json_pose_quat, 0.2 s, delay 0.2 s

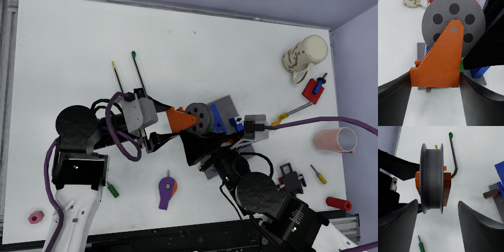R 336 74 226, 83 39 -39, 13 -83 -54, 52. L 368 120 210, 26 -97 -4, -95 -26 17, 60. Camera 297 199 700, 12 -23 -97, -2 -97 23
{"right": {"position": [0.336, 0.074, 0.226], "rotation": [0.279, -0.831, 0.082, -0.475], "gripper": 0.052}, "left": {"position": [0.368, 0.120, 0.210], "rotation": [0.468, 0.606, -0.388, 0.513], "gripper": 0.060}}

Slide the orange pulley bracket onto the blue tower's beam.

{"right": {"position": [0.360, 0.082, 0.228], "rotation": [0.282, -0.818, 0.087, -0.494], "gripper": 0.053}, "left": {"position": [0.369, 0.121, 0.208], "rotation": [0.467, 0.610, -0.384, 0.512], "gripper": 0.020}}
